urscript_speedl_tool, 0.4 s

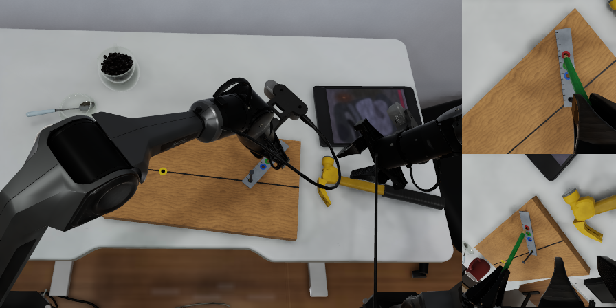R 267 710 315, -49 86 13, 59 44 -68, 44. L 90 714 348, 18 97 16, 66 0 -75, 9. Camera 844, 4 91 42, 100 -4 0

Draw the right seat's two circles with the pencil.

speedl(in_tool([0.000, 0.000, 0.000, 0.00, 0.00, 0.00]), a=5) # right
rq_move(141) # right
speedl(in_tool([-0.074, -0.084, -0.016, 0.04, -0.02, -0.18]), a=5) # left
rq_move(255) # left
